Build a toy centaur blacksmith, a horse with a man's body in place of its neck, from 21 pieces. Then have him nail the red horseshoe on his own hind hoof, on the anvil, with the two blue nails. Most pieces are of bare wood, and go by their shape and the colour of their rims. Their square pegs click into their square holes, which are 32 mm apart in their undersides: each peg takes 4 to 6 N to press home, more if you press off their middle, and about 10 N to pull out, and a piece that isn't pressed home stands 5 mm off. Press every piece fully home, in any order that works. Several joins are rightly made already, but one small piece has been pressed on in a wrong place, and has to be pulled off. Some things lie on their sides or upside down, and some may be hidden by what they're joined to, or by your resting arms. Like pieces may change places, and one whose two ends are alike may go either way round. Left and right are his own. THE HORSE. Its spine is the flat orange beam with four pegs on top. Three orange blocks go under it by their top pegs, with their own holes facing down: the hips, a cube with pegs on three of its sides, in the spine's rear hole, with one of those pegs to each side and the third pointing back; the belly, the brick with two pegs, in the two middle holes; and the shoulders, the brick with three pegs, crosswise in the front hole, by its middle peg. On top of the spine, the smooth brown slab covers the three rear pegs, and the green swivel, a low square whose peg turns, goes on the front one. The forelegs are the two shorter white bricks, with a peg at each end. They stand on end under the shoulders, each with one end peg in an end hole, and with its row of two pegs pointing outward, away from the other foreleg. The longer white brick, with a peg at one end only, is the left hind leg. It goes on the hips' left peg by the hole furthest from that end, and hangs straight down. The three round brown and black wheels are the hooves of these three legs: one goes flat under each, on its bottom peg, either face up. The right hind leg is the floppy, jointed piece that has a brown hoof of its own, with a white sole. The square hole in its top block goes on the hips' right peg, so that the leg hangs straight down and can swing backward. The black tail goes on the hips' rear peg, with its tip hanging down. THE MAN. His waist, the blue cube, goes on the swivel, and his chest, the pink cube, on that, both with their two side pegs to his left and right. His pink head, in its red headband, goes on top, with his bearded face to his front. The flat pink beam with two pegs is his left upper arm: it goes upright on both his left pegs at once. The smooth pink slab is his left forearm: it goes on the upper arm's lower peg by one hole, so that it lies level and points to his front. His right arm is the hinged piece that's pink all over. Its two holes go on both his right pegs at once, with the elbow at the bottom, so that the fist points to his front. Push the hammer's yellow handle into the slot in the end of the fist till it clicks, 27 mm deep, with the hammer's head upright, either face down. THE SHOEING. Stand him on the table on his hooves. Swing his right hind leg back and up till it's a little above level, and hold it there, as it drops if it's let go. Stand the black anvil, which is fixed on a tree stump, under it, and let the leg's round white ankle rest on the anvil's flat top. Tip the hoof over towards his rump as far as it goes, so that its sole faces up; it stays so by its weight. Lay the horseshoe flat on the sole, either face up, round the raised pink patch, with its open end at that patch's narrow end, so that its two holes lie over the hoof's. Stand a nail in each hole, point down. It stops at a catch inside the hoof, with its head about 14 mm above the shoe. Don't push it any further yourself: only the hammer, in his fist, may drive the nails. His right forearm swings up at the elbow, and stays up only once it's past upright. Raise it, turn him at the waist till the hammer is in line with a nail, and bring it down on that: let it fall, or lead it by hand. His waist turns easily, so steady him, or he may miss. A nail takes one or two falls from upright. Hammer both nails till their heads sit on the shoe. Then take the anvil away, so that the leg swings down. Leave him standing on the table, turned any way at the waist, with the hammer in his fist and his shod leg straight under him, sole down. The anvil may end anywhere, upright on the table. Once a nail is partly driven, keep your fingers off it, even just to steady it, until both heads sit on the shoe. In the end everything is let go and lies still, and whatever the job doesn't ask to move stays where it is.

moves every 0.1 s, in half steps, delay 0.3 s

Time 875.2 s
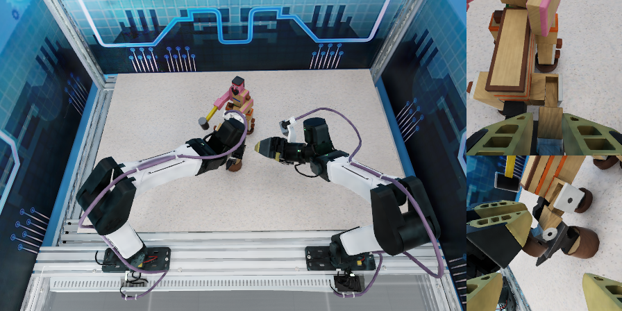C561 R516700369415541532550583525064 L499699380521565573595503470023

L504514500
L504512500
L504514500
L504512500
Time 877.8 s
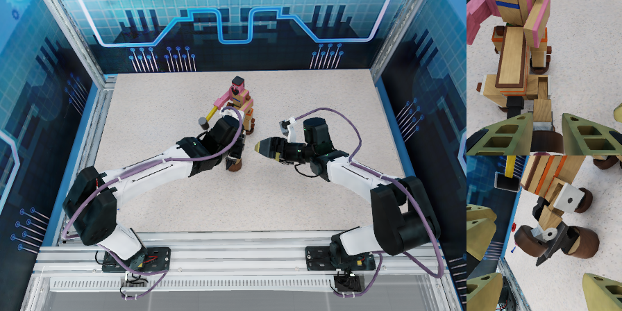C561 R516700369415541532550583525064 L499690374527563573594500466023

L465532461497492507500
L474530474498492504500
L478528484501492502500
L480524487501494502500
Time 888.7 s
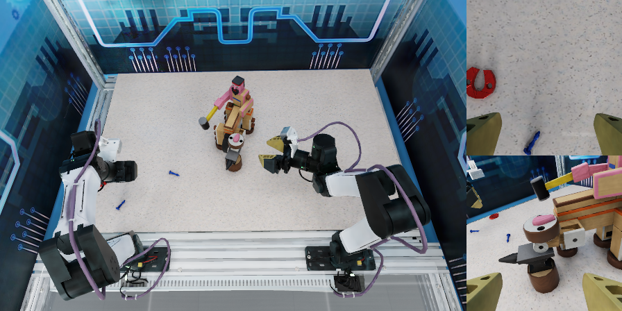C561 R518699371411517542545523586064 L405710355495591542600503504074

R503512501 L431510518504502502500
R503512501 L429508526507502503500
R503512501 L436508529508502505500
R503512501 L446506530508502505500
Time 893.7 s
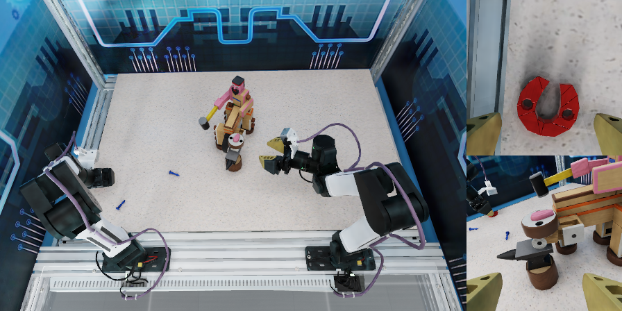C561 R518701371411518542545523586064 L379732358493594533599504511074

L500506504
L501504502
L501504502
L503504501
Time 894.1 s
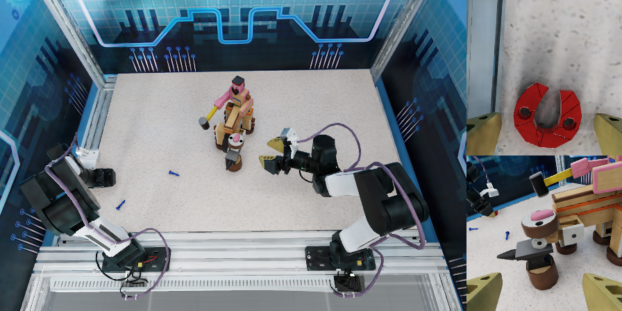C561 R518701371411518542545523586064 L379734359493594534599504510074

L503504501
L503504501
L503504501
L503504501
L503504501
L502504499
hold
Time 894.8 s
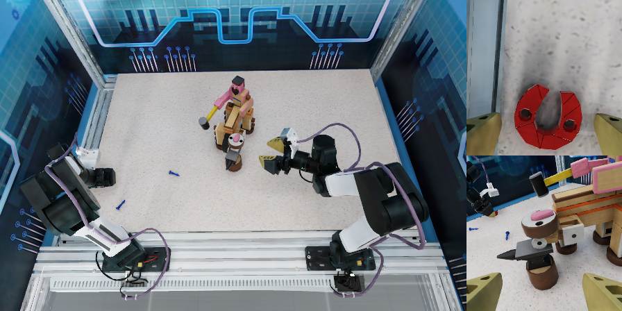C561 R518701371411518542545523586064 L379734359493594534599504511074

hold
L502504499
L502504499
L502504499
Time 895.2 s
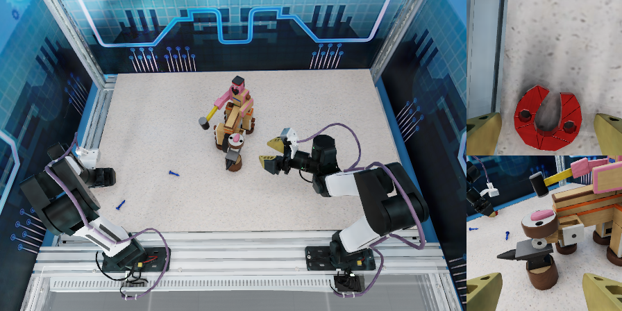C561 R518701371411518542545523586064 L379734359493594534599504511074

L502504499
L502504499
L502504499497500499495
L501504497497500499495
L502504496497500499494
L504504495497502499494
L504504495497500499494
L504504495497500499494
L506504494497500499494
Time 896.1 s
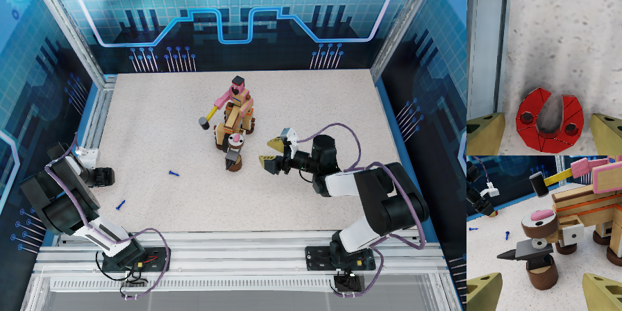C561 R518701371411518542545523586064 L379734360492593535599504512067

L505504492497500499494
L505504492496500498494
L503504491496500498494
L503504491496500498494
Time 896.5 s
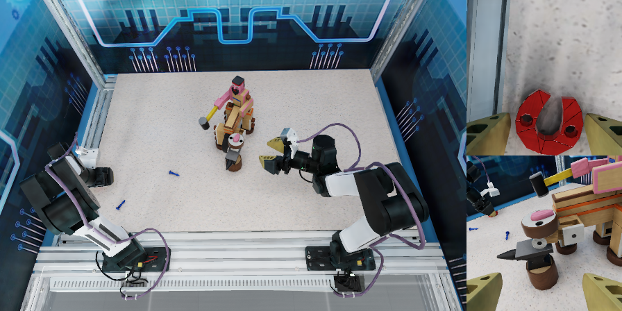C561 R518701371411518542545523586064 L379734360492593535599504511058

L503504491496500498494
L503504491496500498494
L503504491496500498495
L503504491496500498507
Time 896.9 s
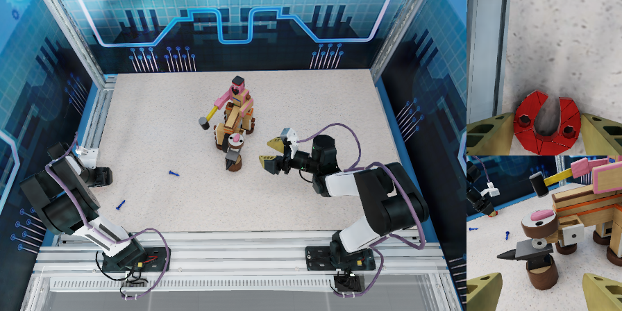C561 R518701371411518542545523586064 L379734360492593535599504511052

L503504491
L505504492
L504502495
L504502495
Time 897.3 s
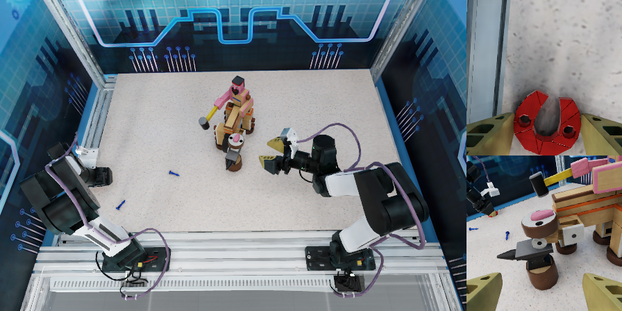C561 R518701371411518542545523586064 L379734360492593535599504511051

L503502493
L503502493
L503502493
L504502495
L504502495
L502474496
L501446494
L522414493497502499500
L539382498502504503500
L558384505509506506500
L570404505509506506500
L574432497503504505500
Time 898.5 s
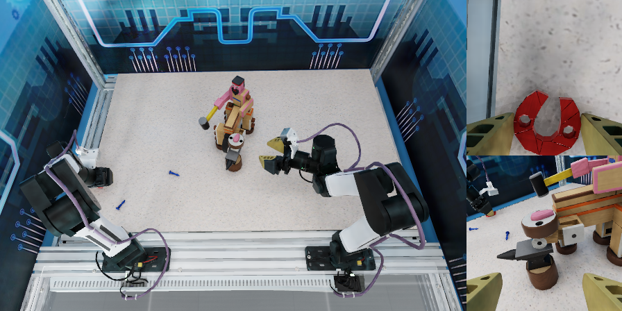C561 R518701371411518542545523586064 L382730358495595531599501511052

L546454494
L546458490502498506500
L550458489503498508500
L567452490505500508500
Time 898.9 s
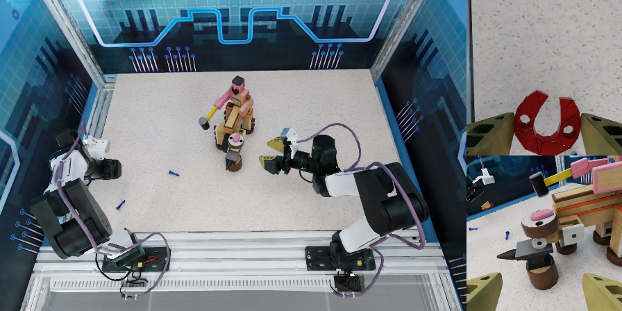C561 R518701371411518542545523586064 L395718360498594535600501503052

L547460491504498507500
L542464487503496505500
L549464488503496505500
L566456488507498507500
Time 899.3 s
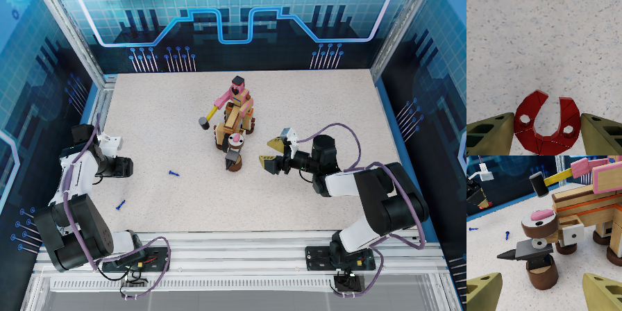C561 R518701371411518542545523586064 L406714359500594535600501498052

L545458492507496507500
L540460491507494507500
L543458494507494507500
L563448498510498508500
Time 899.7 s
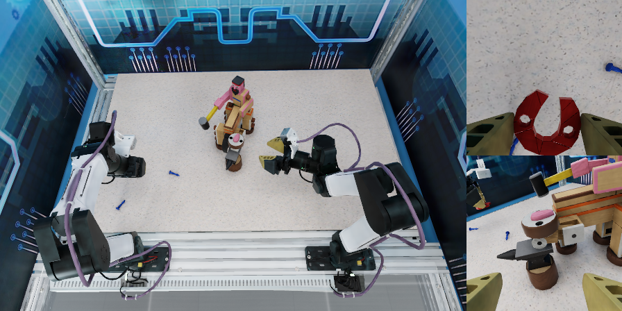C561 R518701371411518542545523586064 L417711357502594534600500494052

L541448505513496506500
L537440510516492506500
L543436511516492506500
L563430509518496505500
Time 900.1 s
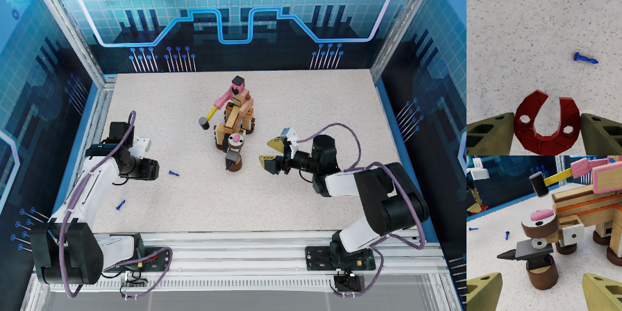C561 R518701371411518542545523586064 L429710354504595530599500489052

L541438512517494504500
L538442511517492504500
L546442509515492505500
L565438508515498505500
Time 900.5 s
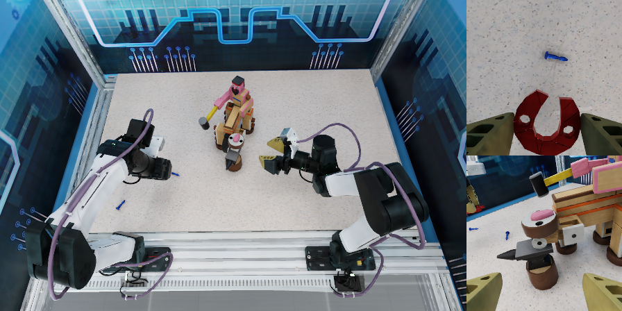C561 R518701371411518542545523586064 L439706353504595531599500486052

L544448512515494502500
L540450515515490502500
L547448515515492502500
L568440518515496502500
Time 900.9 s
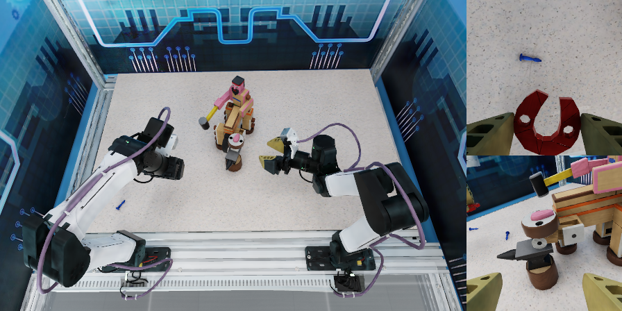C561 R518701371411518542545523586064 L450701351505595531598501482052

L548446519517494501500
L544448524514490500500
L549448528514488500500
L569444534514490500500
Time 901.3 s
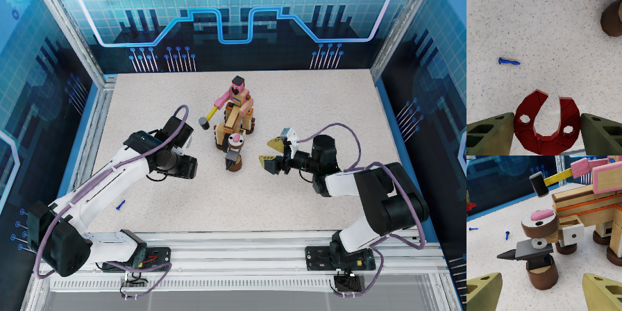C561 R518701371411518542545523586064 L460698351505595531598501480052

L577444539516488499500
L573446543516484499500
L570450546515482497500
L569452548515482497500
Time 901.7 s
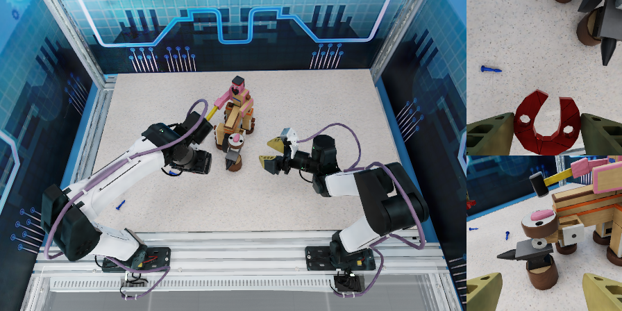C561 R518701371411518542545523586064 L471695353505595531598501481052

L567454549515484497500
L567456549513484499500
L557464559514486500500
L544470565514488500500
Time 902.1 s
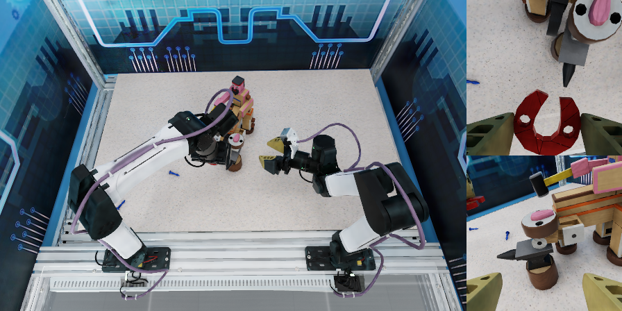C561 R518701371411518542545523586064 L485692359504595532599500485052

L528474563513490501500
L520474556513492501500
L508470542513492501500
L500472540513492501500
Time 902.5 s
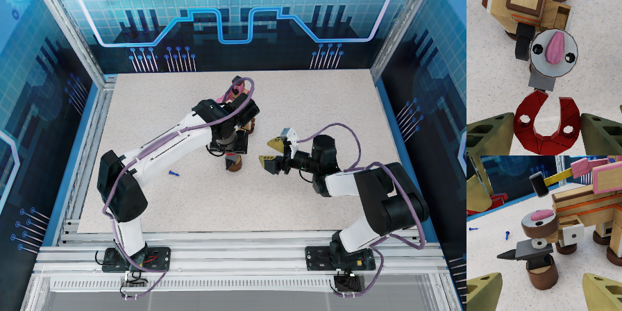C561 R518701371411518542545523586064 L496691366504594533599500489052

L494472542513492501500
L496474545514492500500
L495476544514494500500
L495474541513496501500
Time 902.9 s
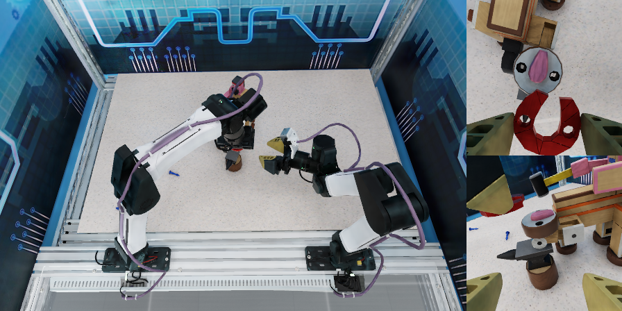C561 R518701371411518542545523586064 L500692370504595532599500489052

L496472543514496500500
L496472543514496500500
L494474539513498501500
L496472534513498501500
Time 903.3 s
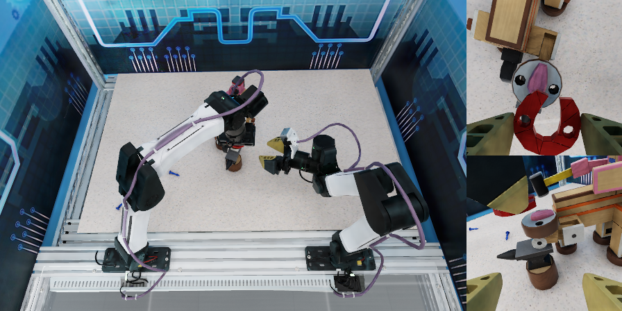C561 R518701371411518542545523586064 L501693373503595532600500491052

L492470529513498501500
L491470523513498501500
L491470523513498501500
L491470523513498501500
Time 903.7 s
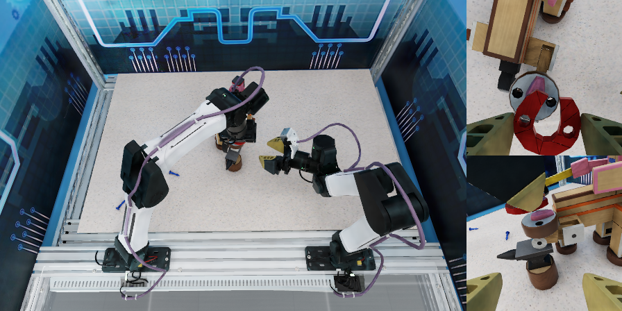C561 R518701371411518542545523586064 L502693376503594533600500491052

L491470523513498501500
L491470523513498501500
L491470523513498501500
L491470523513498501500
L492474521513498501500
L493484514508498502500
L494490509
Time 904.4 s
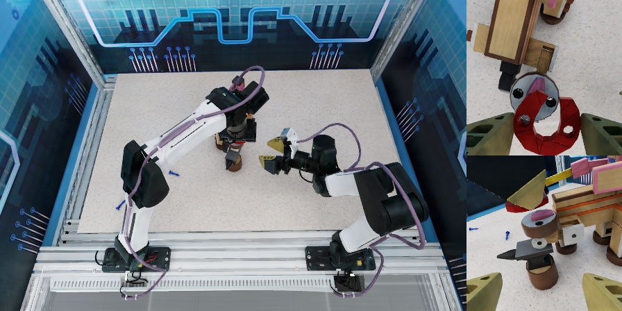C561 R518701371411518542545523586064 L502692376503594534600500491052

L496492505
L498492504
L498494504
L498494504
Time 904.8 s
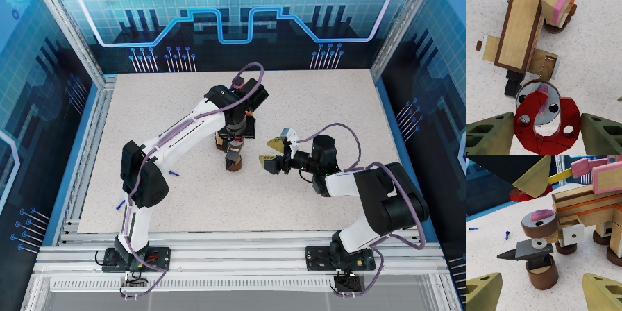C561 R518701371411518542545523586064 L501691378502593537600501492052

L498494504
L498494504
L499494503
L499494503
L498494504
L498494504
L499494503
L498494504
L499494503
L498498504
L496504505
L495508503501502502500
L492514503
L491520501
L491522501
L496518505
L503510508504500495500
L505506508506500494500
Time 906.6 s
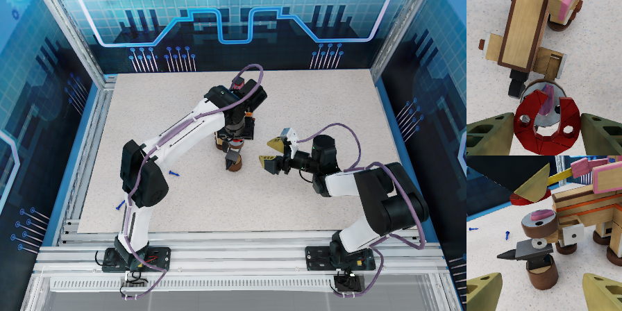C561 R518701371411518542545523586064 L499693378500594535600503491052

L505506508506500494500
L507508507506502494500
L507508507507502493500
L507502507507500493500
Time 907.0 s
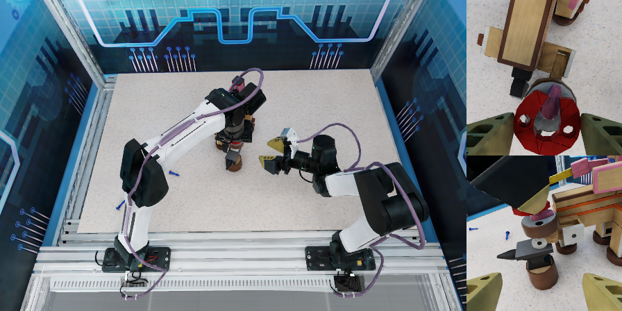C561 R518701371411518542545523586064 L498696378499594533600505492052

L507496507506500491500
L503494505506500494500
L505494504506500494500
L505494504506500494500
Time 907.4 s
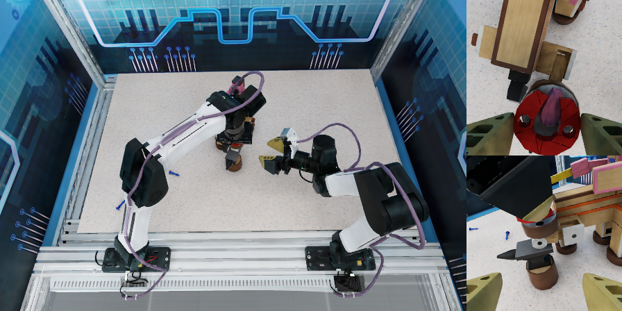C561 R518701371411518542545523586064 L498698378499594534599505491052

L503494505506500494500
L505494504506500494500
L505494504506500494500
L505494504506500494500
L503494505506500494500
L505494504506500494500
L504494502506500494500
L502494503504500495500
L502494503504500495500
L504494502
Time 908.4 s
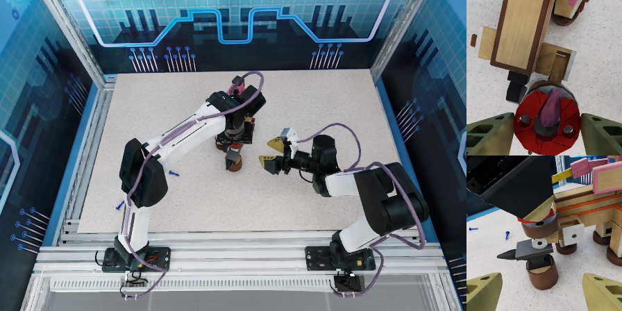C561 R518701371411518542545523586065 L499698378499594534600504491052

L502494503
L502494503
L502494503
L502494503
L501494502
L501490502
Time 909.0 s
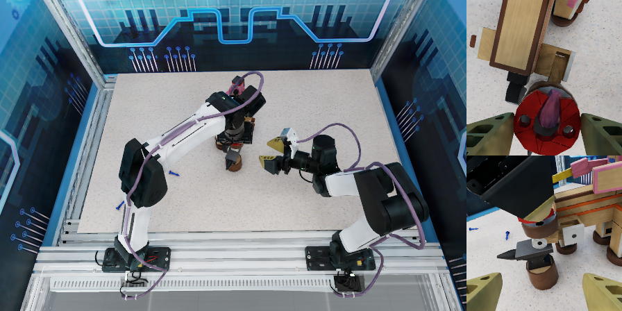C561 R518701371411518542545523586065 L499698378500594535600504491052

L500488500
L499488498
L499488498
L499488498
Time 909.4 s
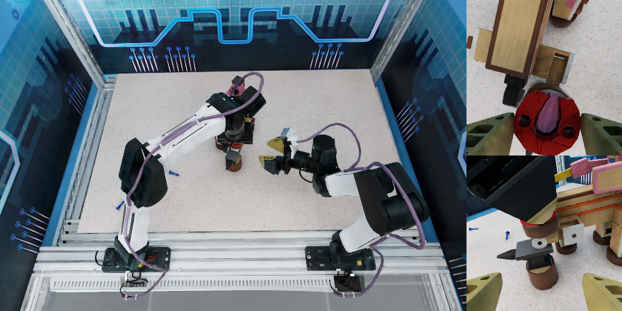C561 R518701371411518542545523586065 L499699379500594535600503491052

L500490500
L500492500502500499500
L501496502
L501498502500500500500
L501500502
L501504502
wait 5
L501506502
L501508502
L501510502
L500510500
L500508500
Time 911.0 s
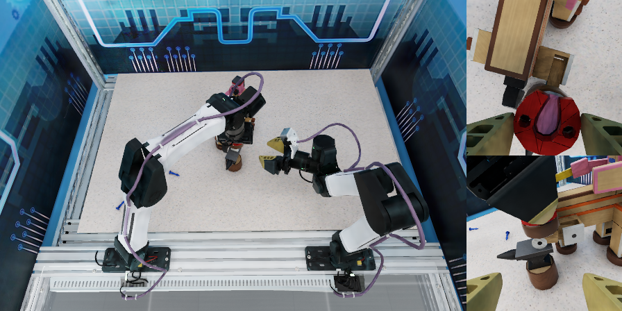C561 R518701371411518542545523586065 L499699379500594535600503491052

L500508500
L500508500
L500508500
L500510500
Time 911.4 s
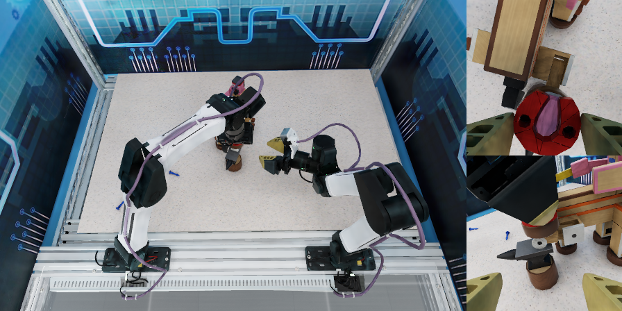C561 R518701371411518542545523586065 L499700379501593536600503491052

L501508502
L500508500
L500508500
L502502499498500501521
L502496499500500500521
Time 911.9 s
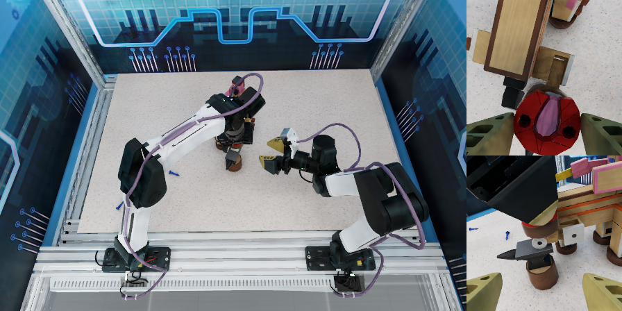C561 R518701371411518542545523586065 L499700379501593536600503491052

L502494499500500500512
L502494499
R499498503507500496500 L500468493
R500498504513502491500 L497440488
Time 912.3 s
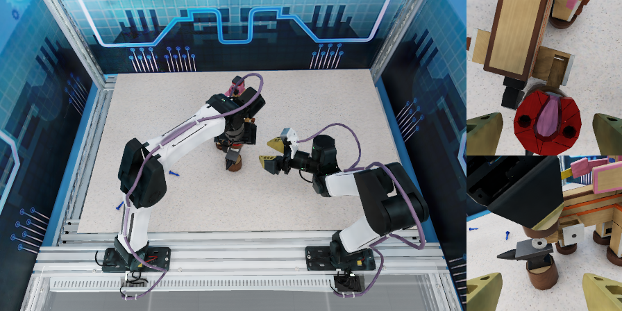C561 R518701371411518542545523586065 L499700379501593536600503491072

R500496507523502488500 L479422475500512500500
R499494510530502483500 L461418458500522500500
R500492514536504479500 L436446441498536504500
R498488515543504477500 L424466433497544502500
R496484517548504474500 L425486434497552502500
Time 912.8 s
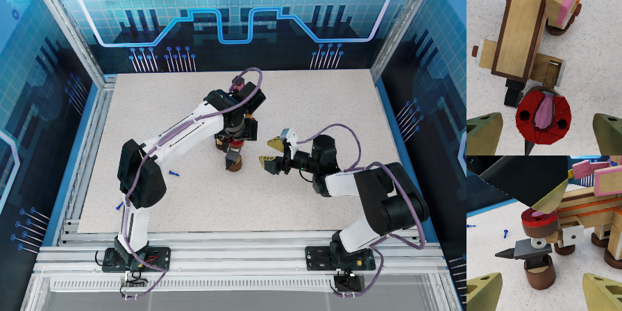C561 R519701371411518543545517588065 L499694379503592538599501489072

R495480518552502474500 L438494445501556497500
R495478518554502473500 L450494451503560493500
R496476519554502473500 L454492454503560491500
R494476516541502479500 L479486468505546490500
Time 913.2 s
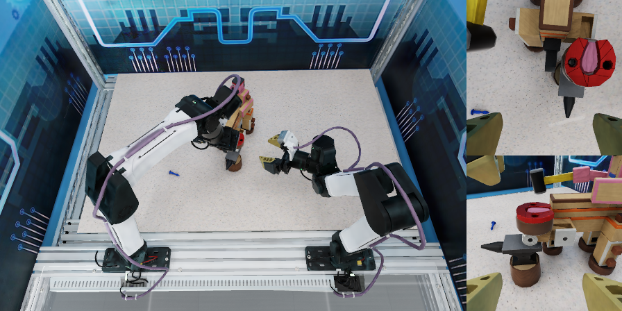C561 R519701372414519546547497588065 L484691369505594535596506471072

R495472518542502480500 L478494474499530487500
R493472519544502479500 L470506476493516485500
R493472519537502483500 L472508478490508488500
R491470520541502483500 L481504486489492486500
